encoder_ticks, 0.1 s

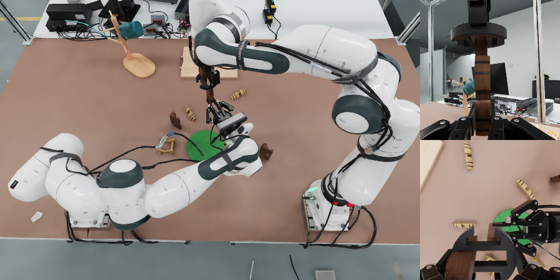R joints 56 14 0 -86 0 101 115, 358 2 366, 1 0 -100, -86 -51 -1, 83. L joints -124 71 57 -85 38 93 -121, 338 -12 257, 85 51 15, 51 -86 -1, 21. Camera -281 -27 1123, 44 2 -90, 2 -100 -1
2681,2210,2047,1065,2045,3198,3359,83,641,2855,2692,1077,2482,3109,676,21

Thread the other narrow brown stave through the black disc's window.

2681,2213,2047,1069,2046,3197,3359,44,632,2840,2694,1048,2492,3117,666,0
